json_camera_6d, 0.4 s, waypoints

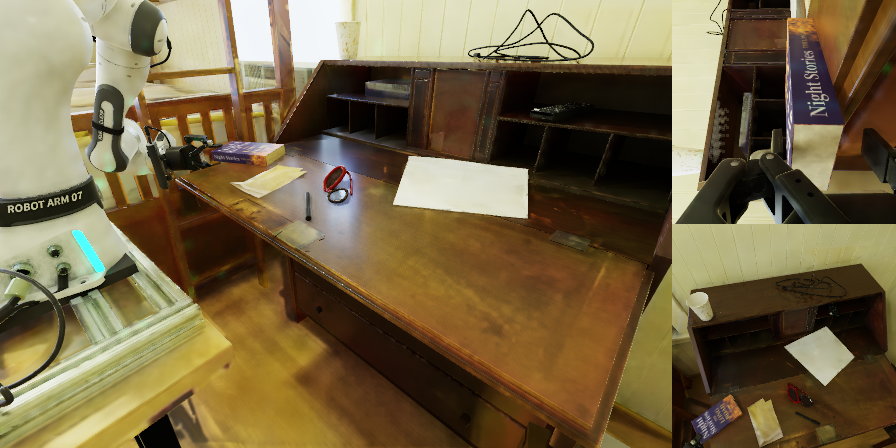R -353 -210 1014, 100 -4 -6, 7 86 50, 62. Camera 299, -3 -87 -49
{"arm": {"position": [-0.353, -0.210, 1.014], "rotation": [-0.032, 0.502, -0.864, 0.070, 0.864, 0.499], "gripper": 0.062}}

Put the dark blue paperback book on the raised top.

{"arm": {"position": [-0.350, -0.216, 1.008], "rotation": [-0.010, 0.512, -0.859, 0.059, 0.858, 0.511], "gripper": 0.009}}
